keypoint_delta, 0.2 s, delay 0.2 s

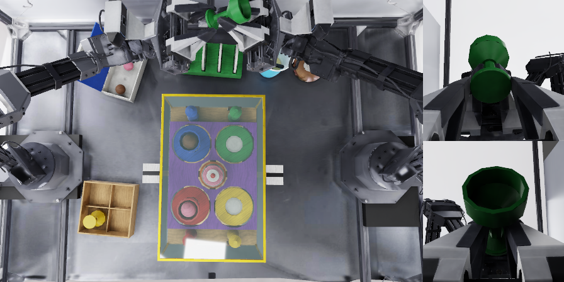R 19 480 259, -82 -57 0, -2 3 100, 11. L -8 493 258, 82 -58 0, 0 -1 -100, 35. Camera 865, -1 100 9, 100 1 0

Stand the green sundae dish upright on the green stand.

R500500500500500511500500489 L500500501500501482500501515
